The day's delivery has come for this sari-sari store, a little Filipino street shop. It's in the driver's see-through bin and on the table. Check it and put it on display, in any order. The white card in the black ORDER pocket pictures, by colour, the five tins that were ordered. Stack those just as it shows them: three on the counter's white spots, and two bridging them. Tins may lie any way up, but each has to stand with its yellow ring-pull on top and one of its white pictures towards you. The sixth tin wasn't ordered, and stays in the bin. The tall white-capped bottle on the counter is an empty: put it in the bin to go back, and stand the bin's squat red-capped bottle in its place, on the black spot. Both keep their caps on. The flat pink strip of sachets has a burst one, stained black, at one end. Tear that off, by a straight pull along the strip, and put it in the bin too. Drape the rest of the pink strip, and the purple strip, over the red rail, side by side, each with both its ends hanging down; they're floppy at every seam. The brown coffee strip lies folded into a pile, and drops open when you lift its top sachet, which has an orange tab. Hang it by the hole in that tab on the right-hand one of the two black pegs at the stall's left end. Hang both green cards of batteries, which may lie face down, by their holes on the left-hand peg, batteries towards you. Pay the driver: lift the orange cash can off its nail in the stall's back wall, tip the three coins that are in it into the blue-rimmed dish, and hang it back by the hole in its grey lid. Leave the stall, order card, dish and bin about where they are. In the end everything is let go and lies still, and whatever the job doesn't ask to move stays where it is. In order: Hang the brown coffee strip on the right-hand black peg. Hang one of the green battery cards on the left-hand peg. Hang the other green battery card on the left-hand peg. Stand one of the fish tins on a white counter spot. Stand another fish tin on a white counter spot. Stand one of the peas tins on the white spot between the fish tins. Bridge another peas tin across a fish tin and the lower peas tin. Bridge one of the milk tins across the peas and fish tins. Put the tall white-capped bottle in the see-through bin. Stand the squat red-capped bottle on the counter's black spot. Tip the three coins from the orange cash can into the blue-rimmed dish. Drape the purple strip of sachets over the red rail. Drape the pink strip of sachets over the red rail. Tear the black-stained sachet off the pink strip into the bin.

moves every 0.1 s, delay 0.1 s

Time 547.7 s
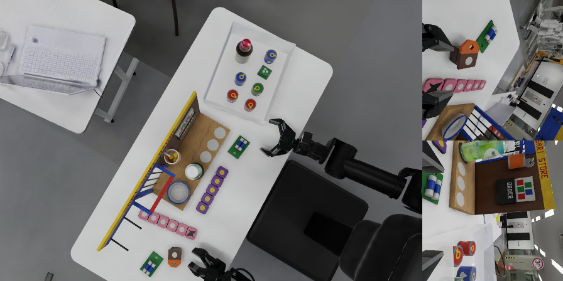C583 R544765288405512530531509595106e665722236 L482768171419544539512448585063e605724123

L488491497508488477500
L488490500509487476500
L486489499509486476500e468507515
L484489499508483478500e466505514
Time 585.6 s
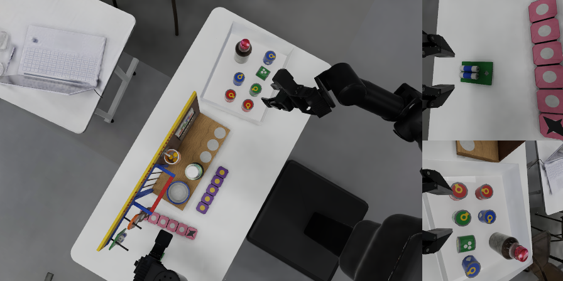C583 R550751323452581532556501583054e654709292 L445765162482594470589503455045e518677133

L501501500497503499500
L500500502
L501500502
L501500502
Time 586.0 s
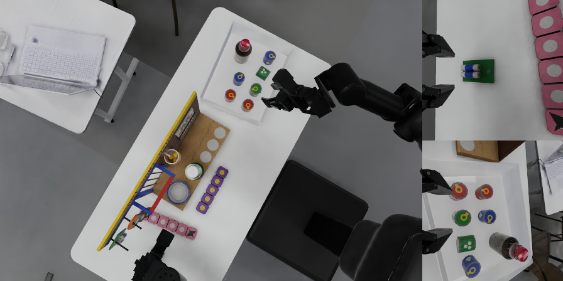C583 R550751323452581532556501583054e654709292 L445765162482593468588501453045e518677134

L501500502
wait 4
L500504500
L499507499
L499517496
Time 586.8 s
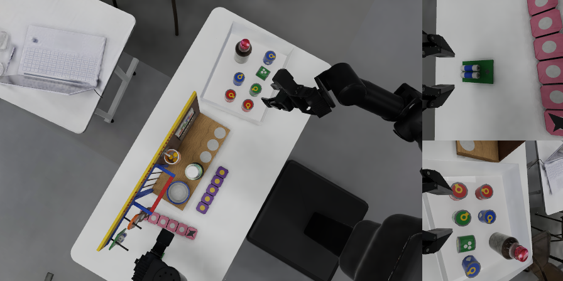C583 R550751323452581532556501583054e654709292 L444766162482593468588501453045e518678135

L499525495
L500532494
L499535493
L500526494
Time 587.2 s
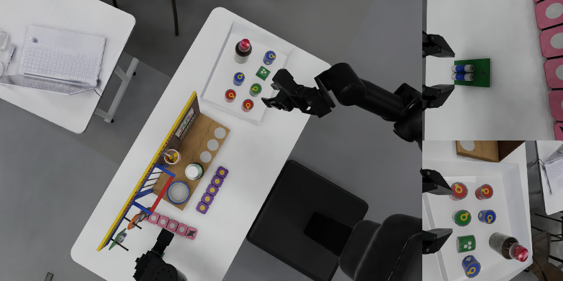C583 R550751323452581532556501583054e654709292 L443777160481593468588501452045e520683140

L501516496
L501508499
L502505500
L501502500501499499465
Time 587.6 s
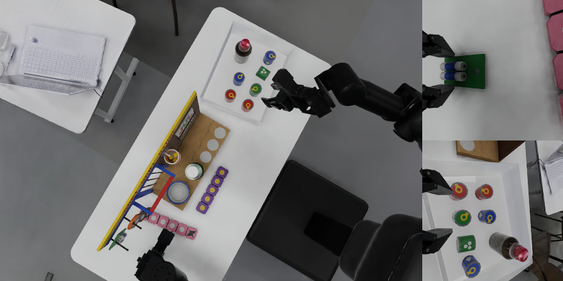C583 R550751323452581532556501583054e654709292 L443781159482593468588501453045e521686145

L501501501501499499465
L501501500500500500476
L501501501500500500481
L500501499500500500481
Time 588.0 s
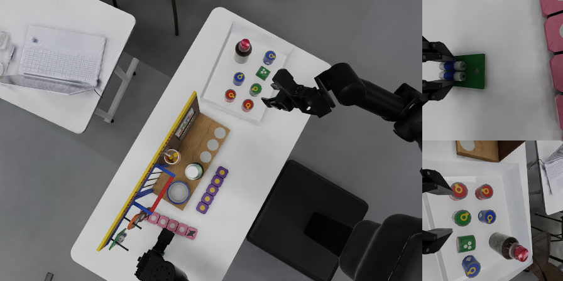C583 R550751323452581532556501583054e654709292 L443781159482593468588501453029e521686145

L500501498500500500481
hold
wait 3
L500497500
L500493500
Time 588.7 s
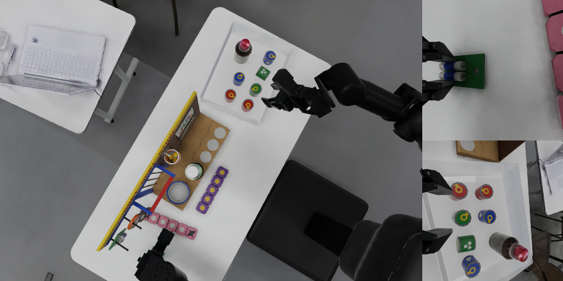C583 R550751323452581532556501583054e654709292 L443781159482593468588501453029e521685143

L500484503506495501490
L498476506512490504490
L498469509518485506490
L500466513523482506490
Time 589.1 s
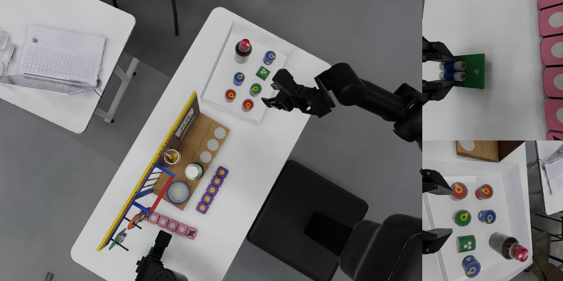C583 R550751323452581532556501583054e654709292 L444773162482596481594511466029e520682133

L500465513525481507490
L500465512524480507490
L502465512524480506490
L501465513525481507490
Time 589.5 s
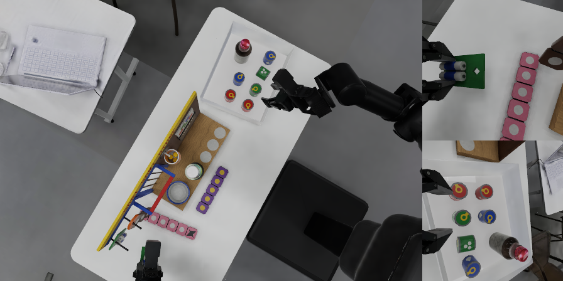C583 R550751323452581532556501583054e654709292 L444759168473596510596527503029e524679117

L501466511525481507490
L502467510524481506490
L502466511524480506490
L502467512525480507490
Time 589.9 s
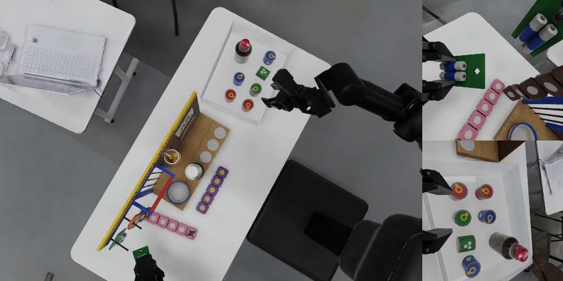C583 R550751323452581532556501583054e654709292 L444744174456583533586529541029e530680106

L502468512524481507490
L503470511524481506490
L504471514524481506490e524527491
L504475514523481505490e525535499
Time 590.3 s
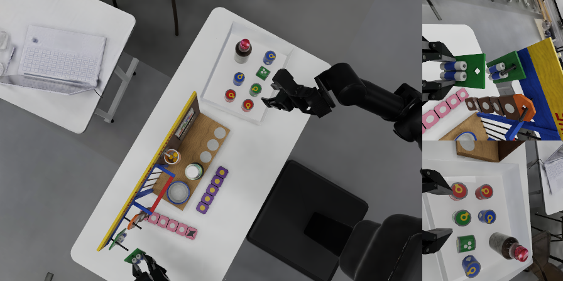C583 R550751323452581532556501583054e654709292 L443729179435562543566518573029e539687100

L507487519522485504490
L506495518518487504490
L505504513512491502490
L504506510508496501490
